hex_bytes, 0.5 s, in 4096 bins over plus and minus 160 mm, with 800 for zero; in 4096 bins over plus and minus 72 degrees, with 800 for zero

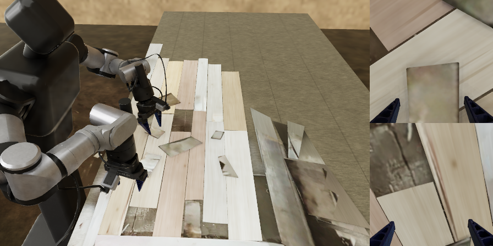R -192 779 711, 0 100 0, -94 0 35, 77. L -140 848 1116, 28 94 -19, -58 0 -82, 69. Camera 875, 0 59 81, 100 1 0

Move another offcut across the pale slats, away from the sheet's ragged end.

80080080080080080044B7E48048747FC80380056A
